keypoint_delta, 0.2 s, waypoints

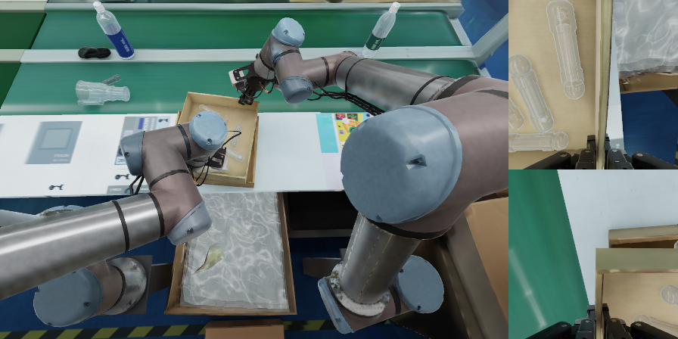R -32 661 530, -42 90 6, -15 0 -99, 9. L -211 659 254, -43 90 7, -14 1 -99, 9. Camera 777, 2 93 36, 100 -2 0

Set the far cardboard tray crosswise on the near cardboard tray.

R492501499499501490502501507 L500502494501500505498500487
